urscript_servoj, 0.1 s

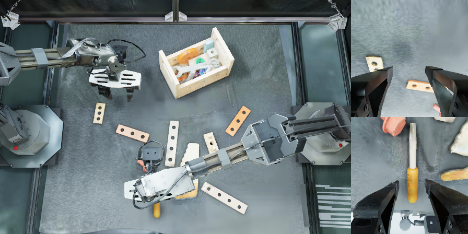R joints 19 49 -41 0 81 107, -181 67 47, 0 1 -100, 4 -100 -1, 39. L joints 28 7 31 -9 57 -52, 118 184 54, -17 1 -98, -8 -100 1, 49. Camera -241 5 1034, 29 0 -96, -1 -100 0
servoj([0.3371, 0.8626, -0.7080, -0.0045, 1.4065, 1.8679]) # right
rq_move(91) # right
servoj([0.4942, 0.1273, 0.5377, -0.1569, 1.0029, -0.9012]) # left
rq_move(47) # left

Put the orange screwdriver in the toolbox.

servoj([0.3367, 0.8813, -0.6652, -0.0064, 1.3525, 1.8656]) # right
rq_move(94) # right
servoj([0.5366, -0.0004, 0.6674, -0.1489, 1.0069, -0.8562]) # left
rq_move(50) # left
